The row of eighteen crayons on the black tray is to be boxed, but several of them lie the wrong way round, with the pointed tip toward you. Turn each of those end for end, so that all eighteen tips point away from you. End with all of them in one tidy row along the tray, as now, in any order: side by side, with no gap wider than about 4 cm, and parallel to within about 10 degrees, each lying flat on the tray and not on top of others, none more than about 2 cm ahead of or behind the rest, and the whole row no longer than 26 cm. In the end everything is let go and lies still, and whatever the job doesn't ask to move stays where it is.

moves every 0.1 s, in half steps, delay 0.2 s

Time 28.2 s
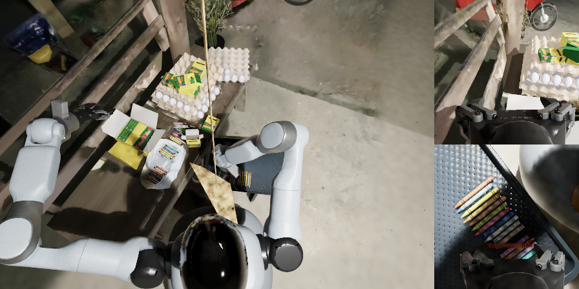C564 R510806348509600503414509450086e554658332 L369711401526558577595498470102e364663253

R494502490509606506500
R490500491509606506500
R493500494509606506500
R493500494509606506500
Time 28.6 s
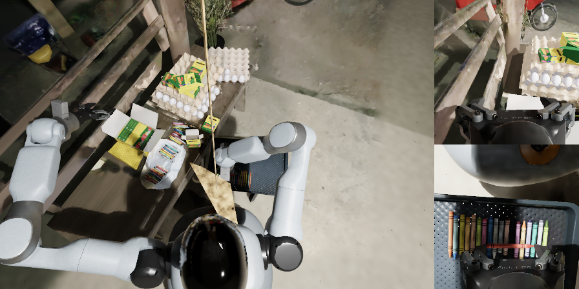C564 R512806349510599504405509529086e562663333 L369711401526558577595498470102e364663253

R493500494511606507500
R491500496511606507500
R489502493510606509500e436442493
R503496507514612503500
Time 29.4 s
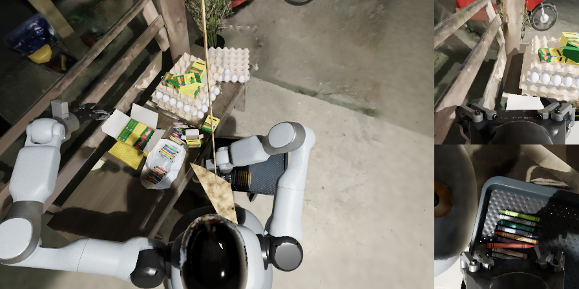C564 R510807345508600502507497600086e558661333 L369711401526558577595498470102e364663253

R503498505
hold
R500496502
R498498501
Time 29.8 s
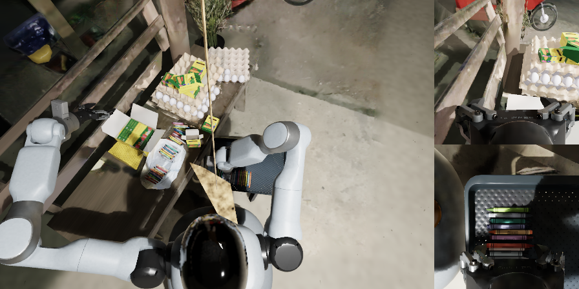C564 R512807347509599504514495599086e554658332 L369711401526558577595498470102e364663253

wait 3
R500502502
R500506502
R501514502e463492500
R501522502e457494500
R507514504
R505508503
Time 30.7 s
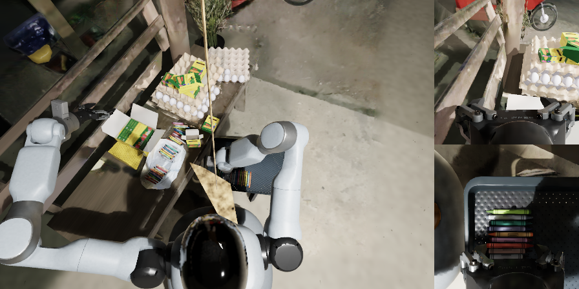C564 R511809347508600505514494599086e552657332 L369711401526558577595498470102e364663253

R502506500498500500517
R502504500498500500517
R500502500500500500513
hold
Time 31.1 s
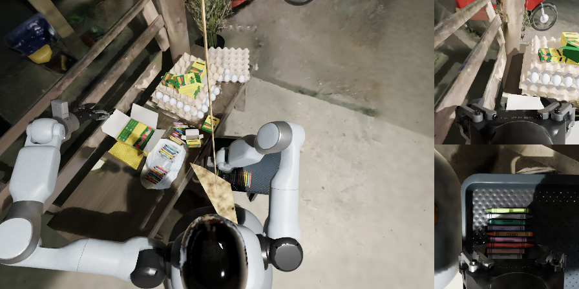C564 R512809348509600504514495599098e550657332 L369711401526558577595498470102e364663253

hold
hold
hold
R500494498
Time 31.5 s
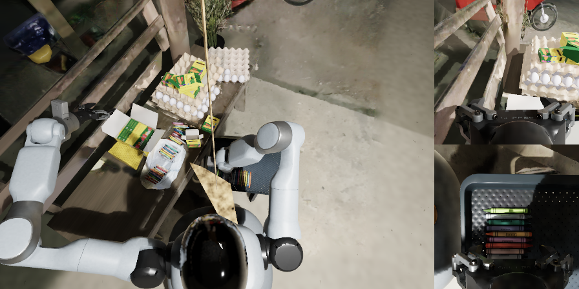C564 R512810348509600505514494599102e549657332 L369711401526558577595498470102e364663253

R499484498
R490486500e481484492
R481492504e474490496
R482496506
R486496509
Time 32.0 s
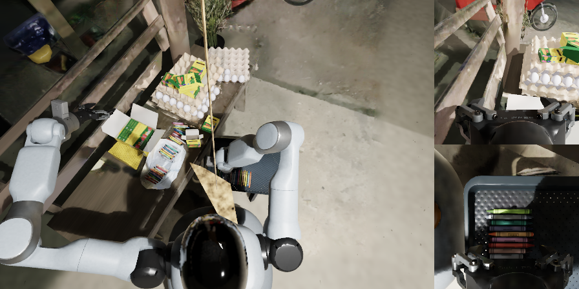C564 R510808347509600504514495599102e548656331 L369711401526558577595498470102e364663253

R486496507
R485498505
R485498503
R485498503
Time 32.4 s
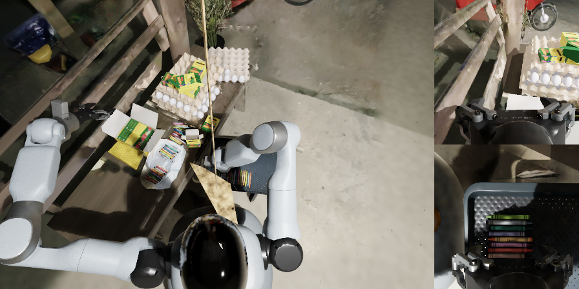C564 R508808348509599504514494599102e545656331 L369711401526558577595498470102e364663253

R489498504
R493500503
hold
hold
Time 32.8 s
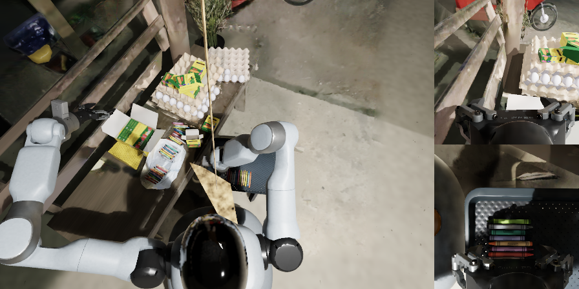C564 R506808348509600504514495599102e544656332 L369711401526558577595498470102e364663253

R497498503
R497498503
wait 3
R502502500
R502504500
R502512500
R503516503
R504514501
R504508501
R502504500500500500477
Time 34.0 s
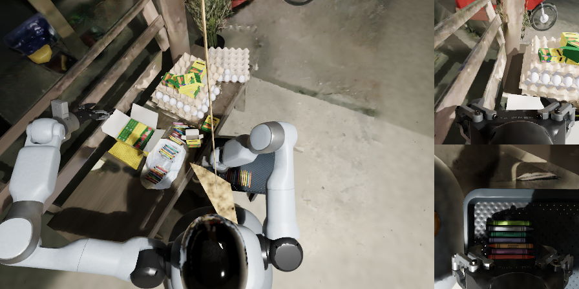C564 R506810348509600504514495599102e544657332 L369711401526558577595498470102e364663253

R501502502500500498477
R501502502500500498483
hold
hold
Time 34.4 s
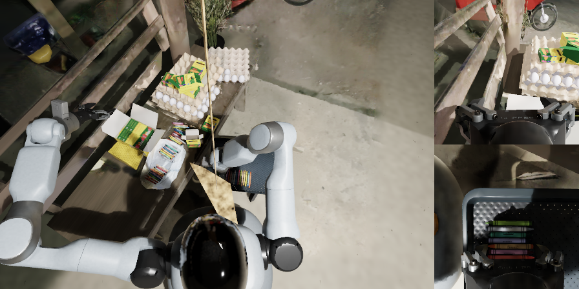C564 R506810348510599504514494599083e543658332 L369711401526558577595498470102e364663253

hold
R502500500500500500507
R500488500
R500478500
R498476500498484500500
R499482498496466499500
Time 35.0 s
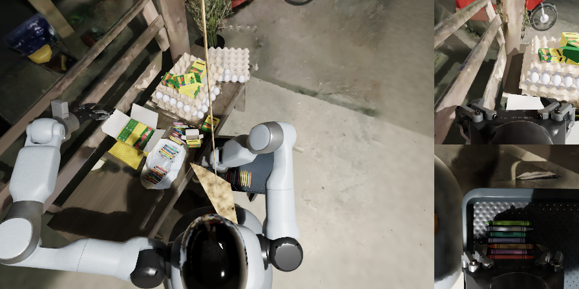C564 R506809348510599504514494599083e543657332 L369711401526558577595498470102e364663253

R499490498492432498500
R503496497491402496500
R506496499491394494500e483490492
R509496498492394492500e497496497
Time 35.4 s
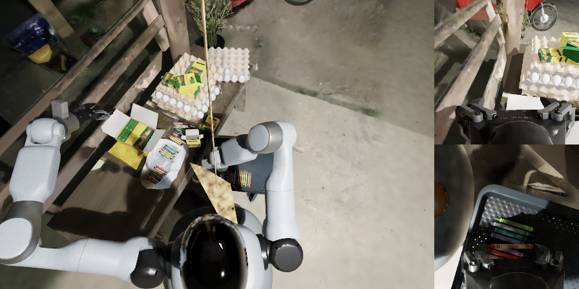C564 R505807349507600504466499594083e541654330 L369711401526558577595498470102e364663253

R503498497489394495500
R501500494487392495500
R508496502491394494500e506502501
R503496505491396494500e512504503
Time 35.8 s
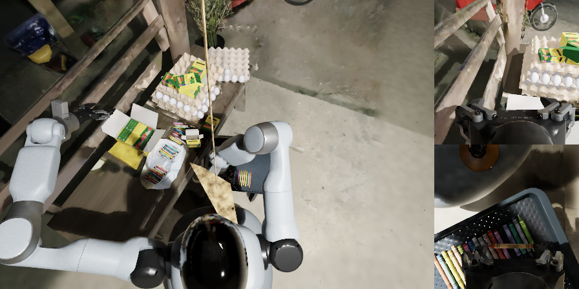C564 R505807348508600503408506539083e538652329 L369711401526558577595498470102e364663253

R499498498489396495500
R496500499490394498500
R500498502491394496500e523510507
R502496500491394494500e542520514
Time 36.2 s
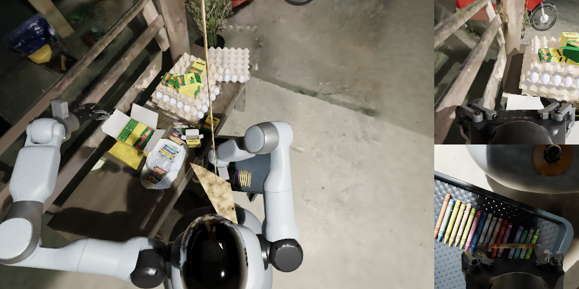C564 R505807349509600503408509461083e540653330 L369711401526558577595498470102e364663253

R491500496488394499500
R491500494486394499500
R497500497490422498500
R498500500494446499500
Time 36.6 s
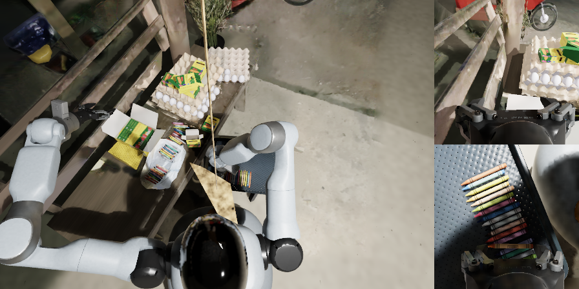C564 R505807349509599503463507407083e544655331 L369711401526558577595498470102e364663253

R498500500498474500500e506504501
R498500500500494500500e508504502
R496500499
hold
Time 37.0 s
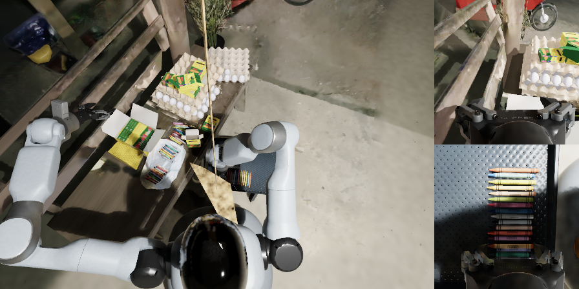C564 R505807349510599503486504401083e545656332 L369711401526558577595498470102e364663253

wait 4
R502502500
R504506501
R504514501
R506522501
R505518503
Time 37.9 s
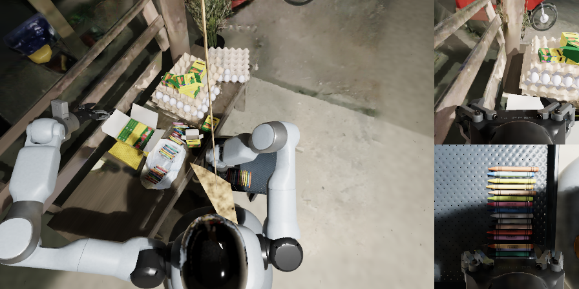C564 R505808348509600503486504401083e545657332 L369711401526558577595498470102e364663253

R504510501
R501502502500500498520
R500502502500500498520e507506504
R500502502500500500515e510506502
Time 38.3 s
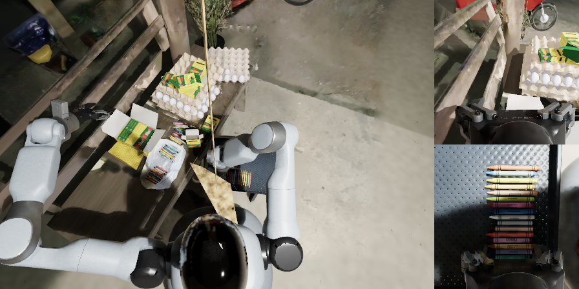C564 R505810349510600503485504401087e545659333 L369711401526558577595498470102e364663253

R498502500500500502505
hold
hold
hold
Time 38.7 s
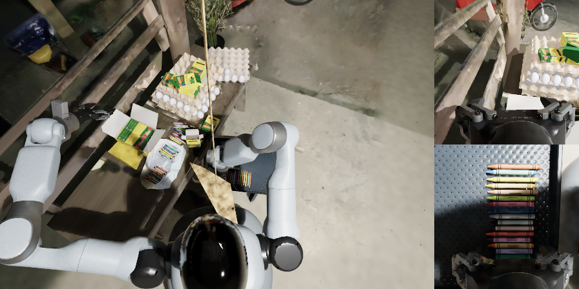C564 R505810349509600503485504401102e546659333 L369711401526558577595498470102e364663253

R500490500
R498482500
R479486501
R465496500
R461500501
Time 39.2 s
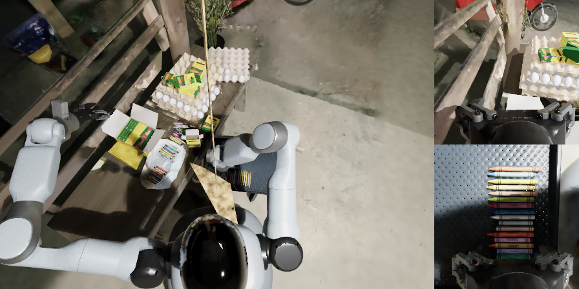C564 R505808349510599503485504401102e545659333 L369711401526558577595498470102e364663253

R477502501
R481502502
R481502502
R479502501
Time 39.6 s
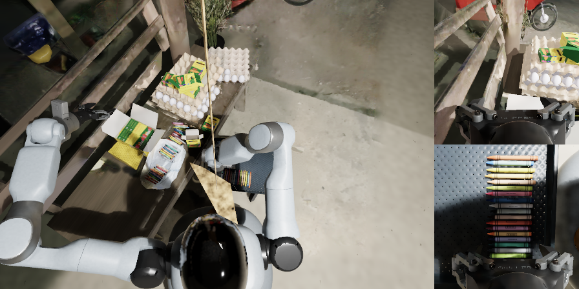C564 R500808349510599503485504401102e542659333 L369711401526558577595498470102e364663253

R483502502
R485502501
R485502501
R485502501
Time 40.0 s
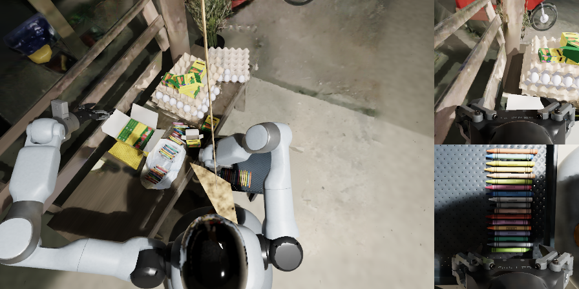C564 R496808349510599503485504401102e540660333 L369711401526558577595498470102e364663253

R485502501
R490502500
R496502501
hold
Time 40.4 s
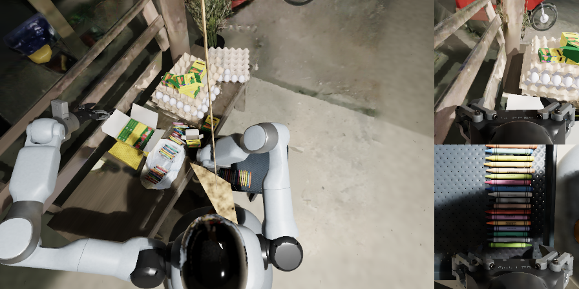C564 R494808349510600503485504401102e539661333 L369711401526558577595498470102e364663253

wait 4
R498504500
R500506500
R500510500
R502514500
R502512500
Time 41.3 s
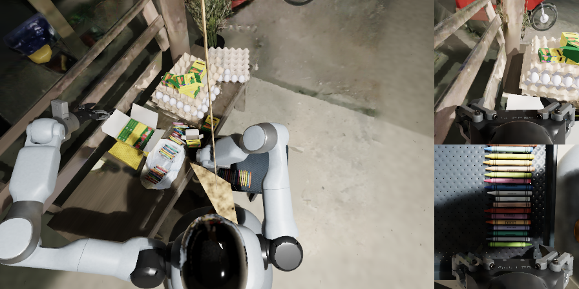C564 R494810349509600503485504401102e539662334 L369711401526558577595498470102e364663253

R502508500
R501504502502500499477e507508504
R501502502502500499477e509508504
R499500496500500502482
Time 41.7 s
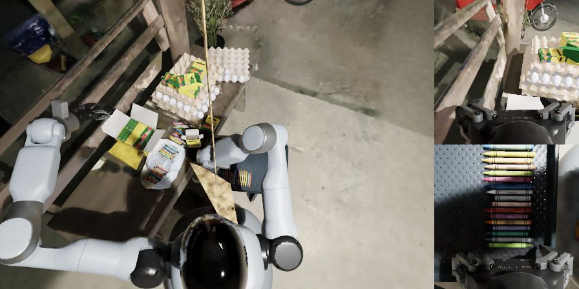C564 R494811350510599504486505401097e539663334 L369711401526558577595498470102e364663253

R500500498500500502495
hold
hold
hold
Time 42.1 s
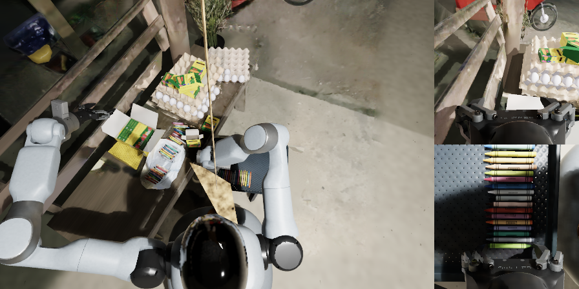C564 R494811350510599504486505401083e540664335 L369711401526558577595498470102e364663253

R500490498500500500506
R499478498
R496476499502516500500
R496482501503534503500
R497490503507568504500
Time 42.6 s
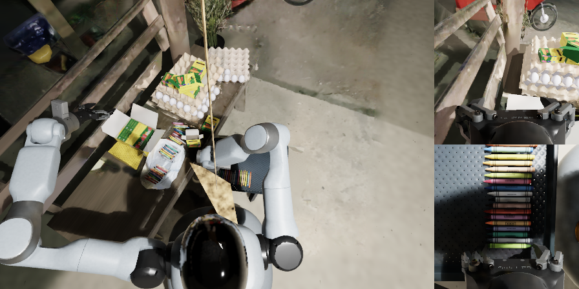C564 R494809349510599504481505402083e541663334 L369711401526558577595498470102e364663253

R497494503509598504500
R499496504512610503500
R504498507512616503500
R506498508512616501500e538524511
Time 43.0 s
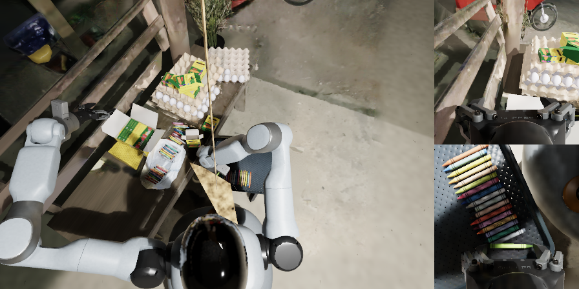C564 R494808348509600503429508430083e543663334 L369711401526558577595498470102e364663253

R507496506512610501500e558540516
R493500494508610508500
R491500494511608507500
R497500497511606505500
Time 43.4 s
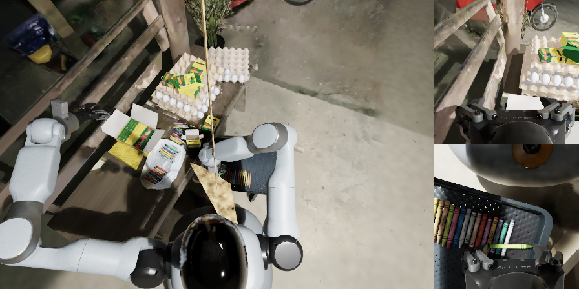C564 R495807350510599504401509508083e549667336 L369711401526558577595498470102e364663253

R495500495509606506500e551554510
R495502497509608506500e555560509
R491502494508608508500
R492500498511606507500
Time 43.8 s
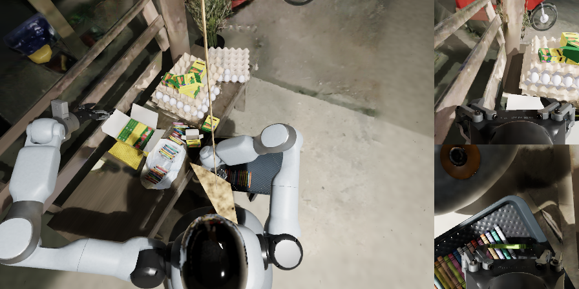C564 R496807349511599504438503578083e553671337 L369711401526558577595498470102e364663253

R510494521518620500500e377384465
R522492530519612496500e399410468
R528494531518602494500e428438475
R528494529514568491500e453460483
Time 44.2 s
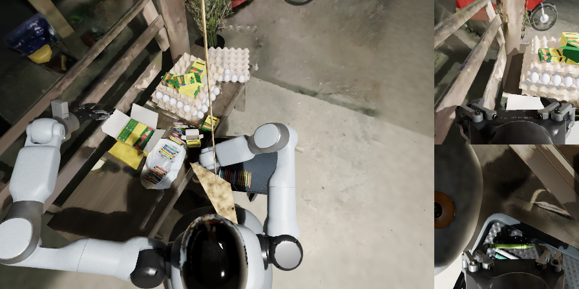C564 R492808345505600500484501599083e546666335 L369711401526558577595498470102e364663253

R523494524510536492500e474478490
R510494517505508497500
R502496511
R499496506
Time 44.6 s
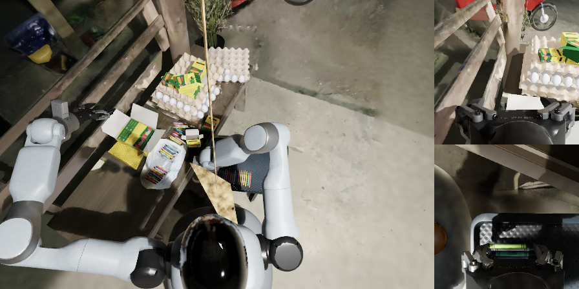C564 R495808348510599503514495599083e539660333 L369711401526558577595498470102e364663253

R499498506
R499498506
R499498506
R501498504
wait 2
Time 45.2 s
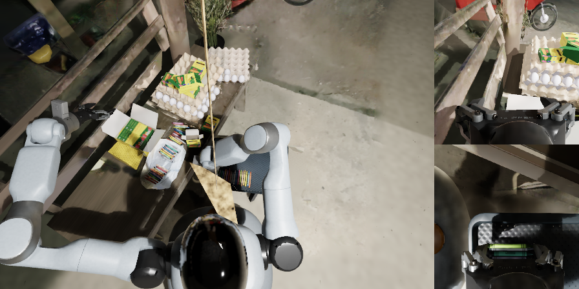C564 R495808348509599504514495599083e539660333 L369711401526558577595498470102e364663253

hold
R500504502502502500500
R497508503502506500500
R500518498
R503526497
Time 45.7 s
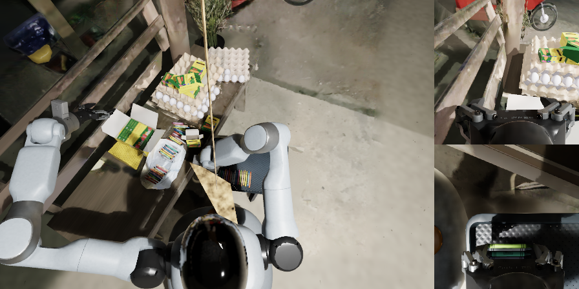C564 R495808349509599505516494598083e539661333 L369711401526558577595498470102e364663253

R503520497
R501512496e487504501
R499504498500498500520e488500499
R499502498498500500520
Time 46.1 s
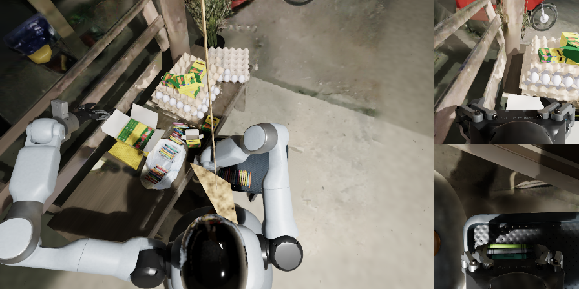C564 R495811349509599505517494598083e539662334 L369711401526558577595498470102e364663253

R499502496498500500516
R500502498500500500505
R499502496
R499502496
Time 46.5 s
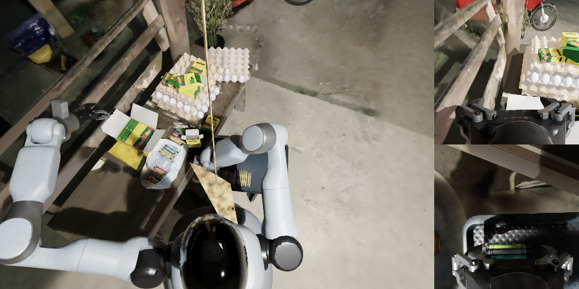C564 R495811350509599505517494598102e538662334 L369711401526558577595498470102e364663253

hold
R499490498
R499476498
R494454499
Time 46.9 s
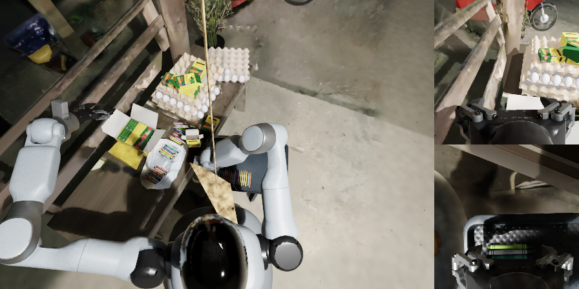C564 R495811349509599505517494598102e538661333 L369711401526558577595498470102e364663253

R494442501
R491430502
R490422500e489430460
R491424504
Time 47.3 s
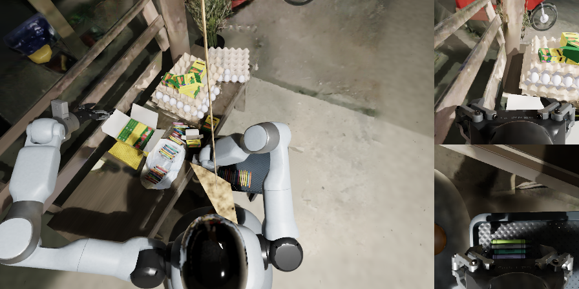C564 R495801348509600504517495598102e539654330 L369711401526558577595498470102e364663253

R495432505
R497450503
R498464501
R500482500
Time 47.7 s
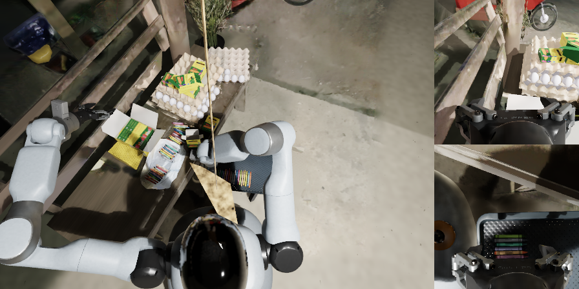C564 R493789348508600504517494598102e538644324 L369711401526558577595498470102e364663253

R500492500
hold
hold
hold
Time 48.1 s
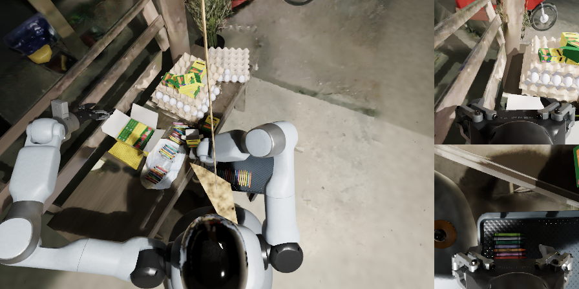C564 R493787348508600505517494598102e538641322 L369711401526558577595498470102e364663253

hold
hold
hold
hold
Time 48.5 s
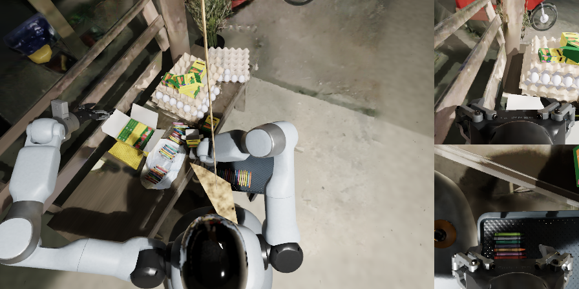C564 R493787348508600505517494598102e538641322 L369711401526558577595498470102e364663253

hold
hold
hold
hold
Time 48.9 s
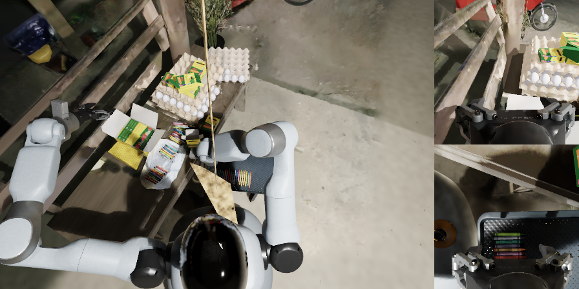C564 R493787348508600505517494598102e538641322 L369711401526558577595498470102e364663253

hold
hold
hold
hold
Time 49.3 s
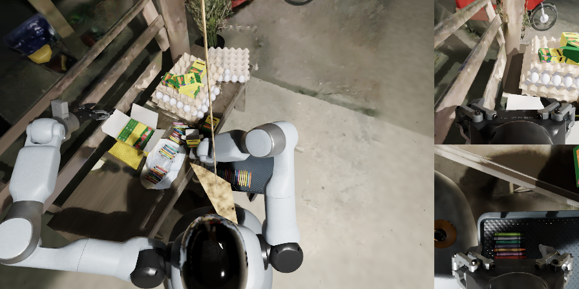C564 R493787348508600505517494598102e538641322 L369711401526558577595498470102e364663253

done
